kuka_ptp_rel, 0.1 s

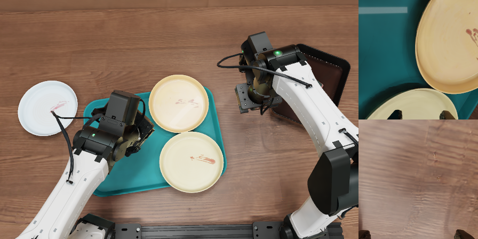R joints 16 104 87 -72 -2 7, 334 -153 130, 4 0 -100, 15 -99 0, 50. L joints -20 70 50 -42 5 -67, 270 133 140, 41 -27 -87, 60 -64 47, 24. Camera 27 41 900, 33 0 -94, -2 -100 -1

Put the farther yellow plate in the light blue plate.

R: GRIP(49.5)
L: PTP_REL {A1 0.20, A2 0.09, A3 -0.48, A4 0.96, A5 0.26, A6 0.27}
L: GRIP(24.5)
